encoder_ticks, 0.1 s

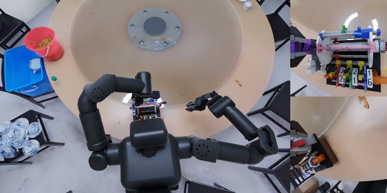R joints -108 -106 118 -131 131 -41 -58, 260 -312 220, 0 64 -77, -87 39 32, 25. L joints 53 176 59 -109 107 71 -9, 323 58 254, -1 24 -97, -100 0 1, 21. Camera 10 4 1258, 33 -1 -94, -9 -100 -2
820,843,3387,556,3535,1580,1389,25,2646,4045,2721,809,3270,2858,1943,21

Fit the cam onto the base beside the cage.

820,843,3387,556,3535,1580,1389,26,2655,4043,2724,812,3271,2866,1951,0
